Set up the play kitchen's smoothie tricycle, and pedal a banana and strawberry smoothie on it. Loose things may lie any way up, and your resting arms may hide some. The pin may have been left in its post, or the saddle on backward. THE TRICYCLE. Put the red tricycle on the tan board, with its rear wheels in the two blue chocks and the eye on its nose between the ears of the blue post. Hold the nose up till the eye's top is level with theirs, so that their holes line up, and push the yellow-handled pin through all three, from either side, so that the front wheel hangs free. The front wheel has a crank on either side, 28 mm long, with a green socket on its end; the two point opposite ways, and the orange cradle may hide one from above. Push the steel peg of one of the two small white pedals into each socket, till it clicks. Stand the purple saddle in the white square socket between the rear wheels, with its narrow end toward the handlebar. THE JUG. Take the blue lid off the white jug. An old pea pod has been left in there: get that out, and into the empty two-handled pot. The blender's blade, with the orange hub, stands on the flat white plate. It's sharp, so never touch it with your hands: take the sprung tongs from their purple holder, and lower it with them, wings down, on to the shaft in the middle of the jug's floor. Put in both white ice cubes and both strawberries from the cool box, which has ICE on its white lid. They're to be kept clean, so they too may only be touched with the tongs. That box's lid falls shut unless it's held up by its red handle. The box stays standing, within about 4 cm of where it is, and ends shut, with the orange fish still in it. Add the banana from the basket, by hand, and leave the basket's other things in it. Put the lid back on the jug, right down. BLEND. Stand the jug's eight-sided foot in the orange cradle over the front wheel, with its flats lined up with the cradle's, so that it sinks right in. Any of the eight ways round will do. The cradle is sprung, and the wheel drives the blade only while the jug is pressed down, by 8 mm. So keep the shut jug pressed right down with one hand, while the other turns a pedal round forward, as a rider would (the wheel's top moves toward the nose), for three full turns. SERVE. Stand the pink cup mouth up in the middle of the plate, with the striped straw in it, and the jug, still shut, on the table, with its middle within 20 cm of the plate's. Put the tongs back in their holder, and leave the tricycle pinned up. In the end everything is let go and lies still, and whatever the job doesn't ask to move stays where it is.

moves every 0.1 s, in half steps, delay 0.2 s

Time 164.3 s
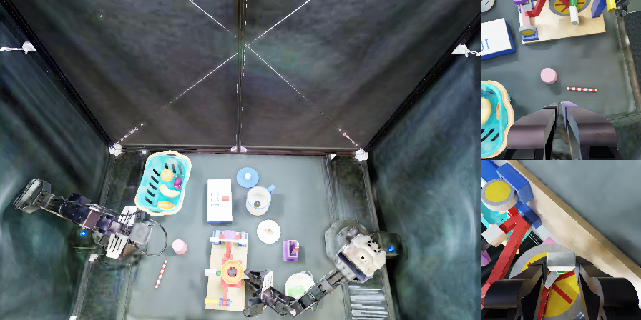C564 R509796275428547551497571430027 L430737294538592494520498598000

R481492503499500503490
R483490502
R486490503
R485488501
R486486503500500504490
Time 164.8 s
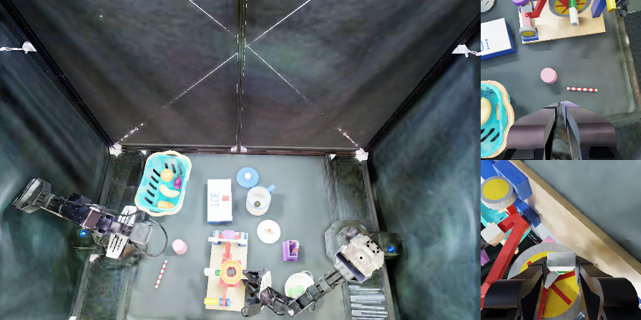C564 R507796275428547551497571430027 L430737294538592494520498598000

R488486502
R491488500
R496494500
R499498498501500502490
R504502498
